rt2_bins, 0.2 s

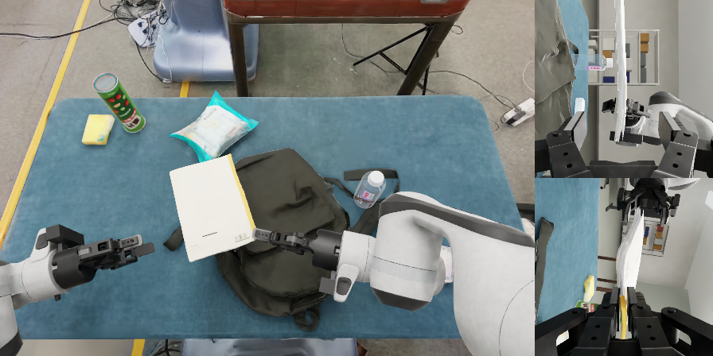R 360 0 219, 27 95 -13, -9 16 98, 6. L 347 245 221, 29 -96 -1, 0 -1 100, 60. Camera 207 -12 867, 40 0 -92, -3 -100 -1

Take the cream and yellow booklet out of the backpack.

0 129 133 127 128 128 128 255 128 128 128 128 128 128 75
